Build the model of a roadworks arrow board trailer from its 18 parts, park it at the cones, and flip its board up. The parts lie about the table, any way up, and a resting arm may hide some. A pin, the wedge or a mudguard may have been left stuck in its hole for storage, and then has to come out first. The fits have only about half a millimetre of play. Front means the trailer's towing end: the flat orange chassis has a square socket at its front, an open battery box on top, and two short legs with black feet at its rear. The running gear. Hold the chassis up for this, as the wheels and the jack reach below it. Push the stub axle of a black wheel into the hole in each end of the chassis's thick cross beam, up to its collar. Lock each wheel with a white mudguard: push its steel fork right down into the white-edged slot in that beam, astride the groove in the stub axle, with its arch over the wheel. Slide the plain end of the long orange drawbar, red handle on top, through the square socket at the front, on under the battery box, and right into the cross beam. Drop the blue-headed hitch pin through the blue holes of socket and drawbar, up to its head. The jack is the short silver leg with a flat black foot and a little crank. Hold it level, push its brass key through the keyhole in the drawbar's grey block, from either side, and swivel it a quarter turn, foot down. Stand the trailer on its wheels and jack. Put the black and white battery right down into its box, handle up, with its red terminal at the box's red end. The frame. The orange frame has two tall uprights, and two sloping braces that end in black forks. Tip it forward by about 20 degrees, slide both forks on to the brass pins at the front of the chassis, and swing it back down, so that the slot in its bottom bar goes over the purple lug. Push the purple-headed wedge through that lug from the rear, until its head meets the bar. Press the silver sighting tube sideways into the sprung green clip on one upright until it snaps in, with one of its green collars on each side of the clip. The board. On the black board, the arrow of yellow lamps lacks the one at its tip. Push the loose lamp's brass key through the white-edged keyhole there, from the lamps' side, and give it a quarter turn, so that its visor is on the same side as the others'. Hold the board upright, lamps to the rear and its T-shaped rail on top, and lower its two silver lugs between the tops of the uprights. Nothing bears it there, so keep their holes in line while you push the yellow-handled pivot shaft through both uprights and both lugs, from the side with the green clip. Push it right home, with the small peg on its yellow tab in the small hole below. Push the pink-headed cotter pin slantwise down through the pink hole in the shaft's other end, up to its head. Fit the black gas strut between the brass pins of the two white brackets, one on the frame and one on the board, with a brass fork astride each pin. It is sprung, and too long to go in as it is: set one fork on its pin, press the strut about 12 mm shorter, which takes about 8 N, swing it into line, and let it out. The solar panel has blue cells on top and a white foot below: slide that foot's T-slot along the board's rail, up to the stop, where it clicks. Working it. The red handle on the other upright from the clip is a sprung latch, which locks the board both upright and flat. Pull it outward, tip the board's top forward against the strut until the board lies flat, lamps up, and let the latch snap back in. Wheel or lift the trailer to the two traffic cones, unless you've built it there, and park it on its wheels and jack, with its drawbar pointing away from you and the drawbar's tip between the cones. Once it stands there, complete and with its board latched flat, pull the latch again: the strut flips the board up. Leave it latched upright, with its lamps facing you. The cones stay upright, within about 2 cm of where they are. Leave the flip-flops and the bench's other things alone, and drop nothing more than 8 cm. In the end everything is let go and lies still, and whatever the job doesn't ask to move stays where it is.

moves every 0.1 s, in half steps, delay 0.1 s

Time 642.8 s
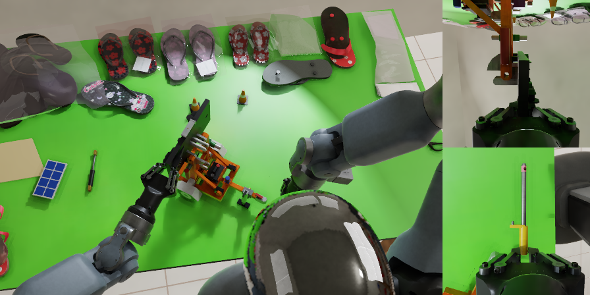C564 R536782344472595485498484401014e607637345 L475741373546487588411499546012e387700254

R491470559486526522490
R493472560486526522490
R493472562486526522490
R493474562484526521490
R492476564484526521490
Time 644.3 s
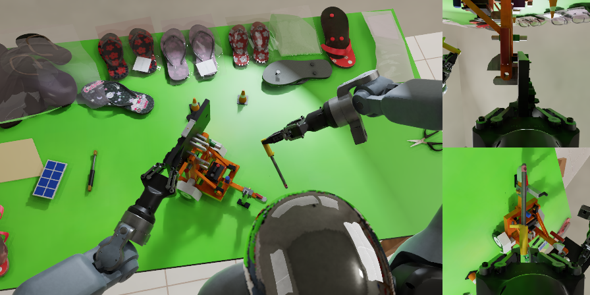C564 R526760387414551491465429438014e626658342 L475741373546487588411499546012e387700254

R489482559484524521490
R489484557484524521490
R489486557484526519490
R488486555482524521490
R488488553482524521490
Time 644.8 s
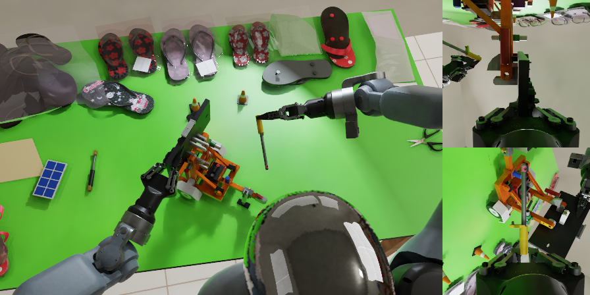C564 R522755402405532505469414459014e626666344 L475741373546487588411499546012e387700254

R486492552484524519490
R483492548484524521490
R481494545482524521490
R482498541482524519490
R479496539484524521490
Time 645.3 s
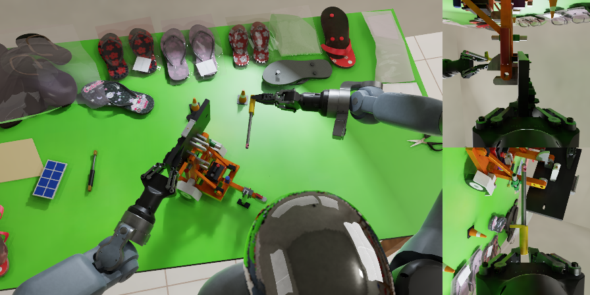C564 R519752416404515524480404480014e625675345 L475741373546487588411499546012e387700254

R478500532484524521490
R477506526482522521490
R473512515482522521490
R470518507482522521490
R469516492490512512490e475512516
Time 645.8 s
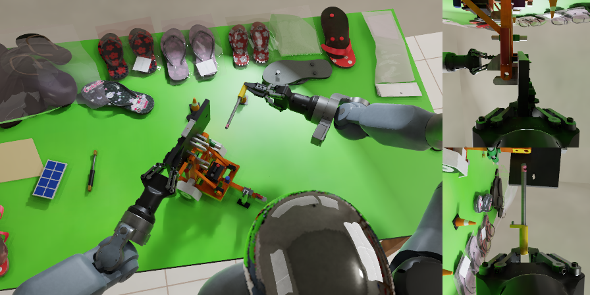C564 R514752424410502544497400498014e623682347 L475741373546487588411499546012e387700254

R472508487e474494518
R476498489
R483498495500500502490
R483500493
R485500493e484490511
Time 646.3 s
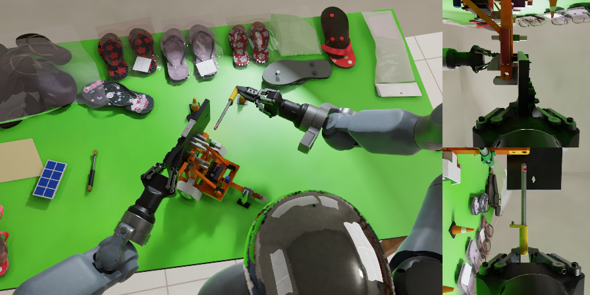C564 R509753422411500546499400499014e619683349 L475741373546487588411499546012e387700254

R485500493e481488513
R483500495
R487500495
R493500497
R496500497
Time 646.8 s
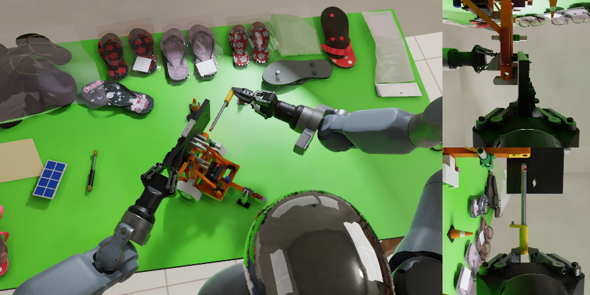C564 R506754421411500545499400499014e616682351 L475741373546487588411499546012e387700254

hold
hold
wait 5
R497500495498502500490
R496500491
R496498489500502502490
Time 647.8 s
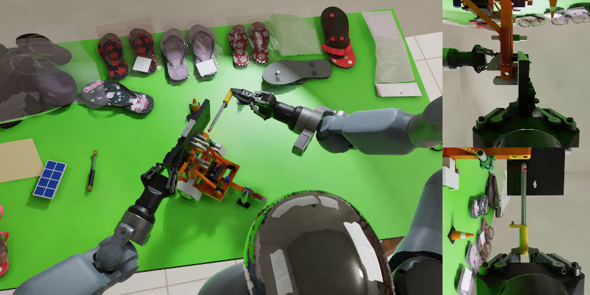C564 R505754419411501546499400500014e616682351 L475741373546487588411499546012e387700254

hold
Re495494503
R504500501e495494503
hold
hold
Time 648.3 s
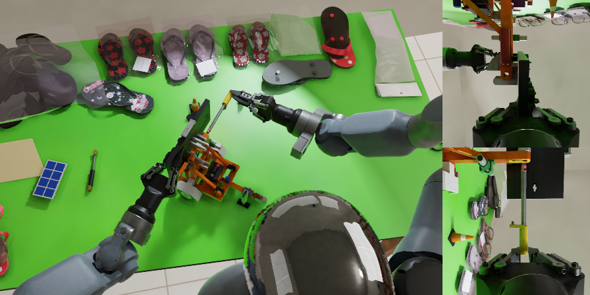C564 R505754419412500547499400500014e616682351 L475741373546487588411499546012e387700254

hold
R498496498
R495498493
R495498493
R496500491
R496500491
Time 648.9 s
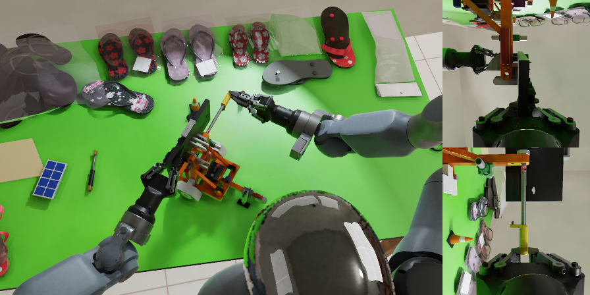C564 R504753418412500547500400500014e615681351 L475741373546487588411499546012e387700254

R498500491e489488506
R499500496e489488506
hold
hold
hold
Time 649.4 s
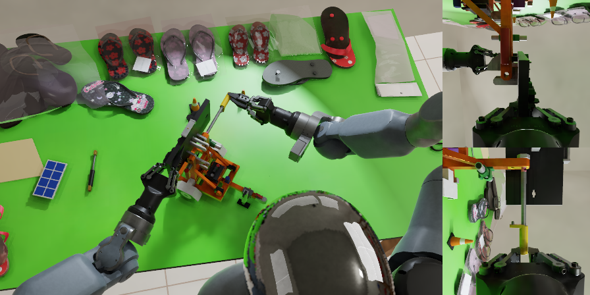C564 R504754417412500547500400500014e614680352 L475741373546487588411499546012e387700254

R497500493
R494500489
R496500489
R498500491
R496500489
R496500487
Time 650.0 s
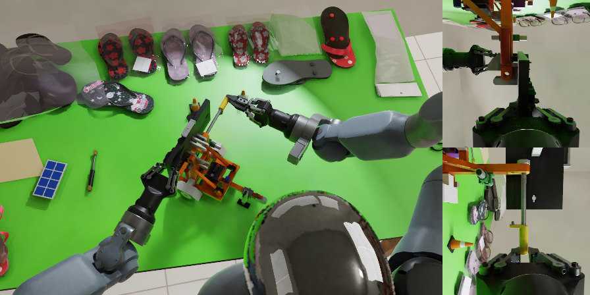C564 R502753414412500547500400499014e614680352 L476741373546487588411499546012e387700254

R498500491e489494506
R499500496e489492506
R497500493
R499502496
hold
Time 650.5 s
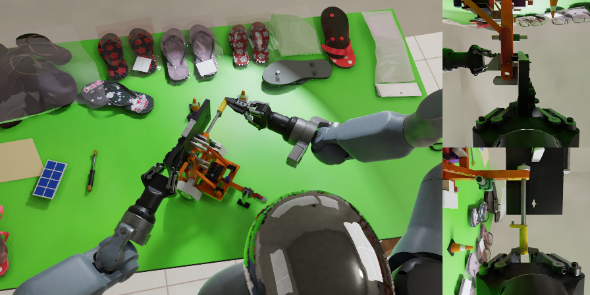C564 R502754413412500547500400500014e613679353 L476741373546487588411499547012e387700254

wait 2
R494500487
R487500473
R480502464
R480502464
R480502464500500502490
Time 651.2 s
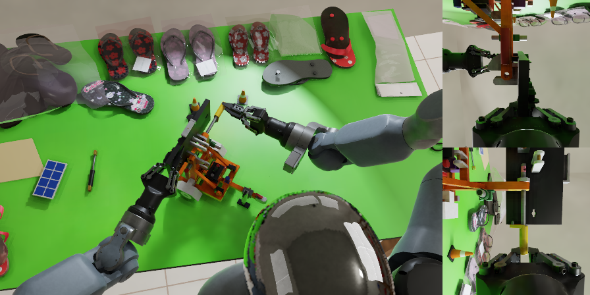C564 R499753407412500547499400499014e613679353 L476741373546487588411499546012e387700254

R484502466
R487502473
R490500480e489496506
R489500482e487494506
R491500484
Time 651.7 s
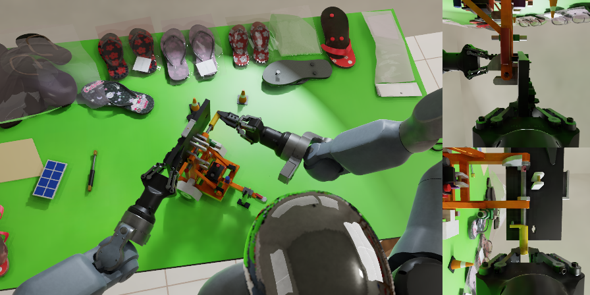C564 R496754402412499547500400499014e611679353 L476741373546487588411499546012e387700254

R494500487
R493500484
R491500484
R492500486
R494500489
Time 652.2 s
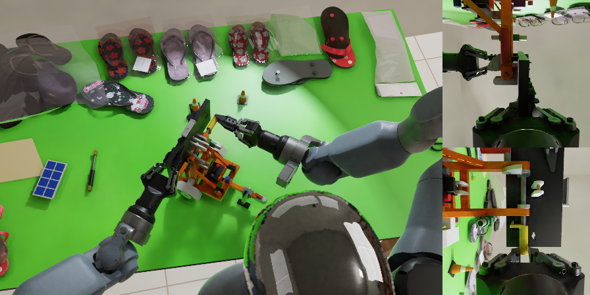C564 R495754400412499548500400499014e610679354 L476741373546487588411499546012e387700254

R494500491
R495500493e491496504
R497500495e491496504
hold
hold
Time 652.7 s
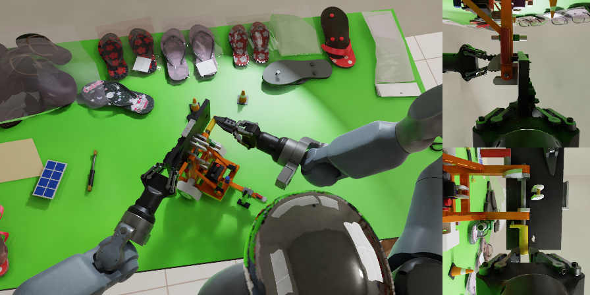C564 R494754399412499547500400499014e609679354 L476741373546487588411499546012e387700254

hold
R497500495
R494500491
R494500491
R494500489
R494500489
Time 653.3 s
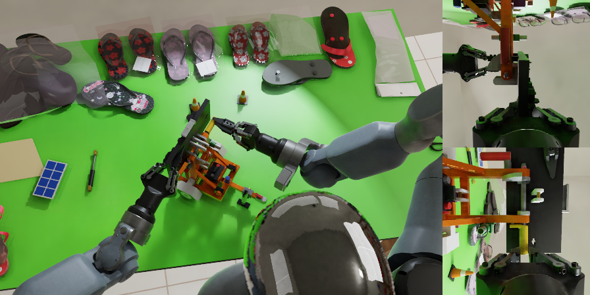C564 R494754397412499547500400499014e609679354 L475741373546487588411499546012e387700254

R494500489
R497500493
R497500495
R497500495
R497500495
R497500495
R497500495
R497500495
R497500495
R499500496
R499500496
R497500495
R497500495
R499500496
R499500496500498500519 L500500500500500500519
R497500495500498500519 L500500500500500500519
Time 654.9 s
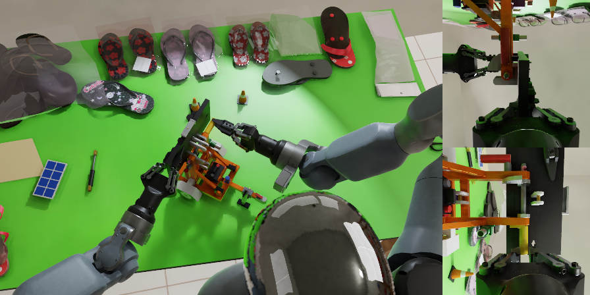C564 R493753396412499547500400499016e609679355 L475741373546487588411499546014e387700254

R498500498500500500516 L500500500500500500516
R503502505500502500505
R505502505
R505504507
R505502507
R505502507
R505502507
R505502507
R505502507
R505502505
R503502505
R503502505
R503502505
R504502503
hold
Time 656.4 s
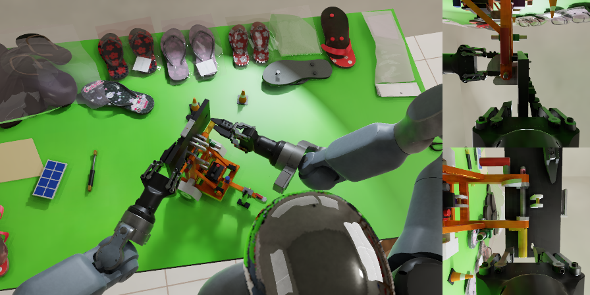C564 R493753396412499547501400499032e610678354 L475741373546487588411499546030e387700252

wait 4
R509498498 L497498493
R515496495 L493496484
R523488486 L482492466
R530482481 L475488451
R546490472496500501491 L484496466
R557498466494502501491 L496502487
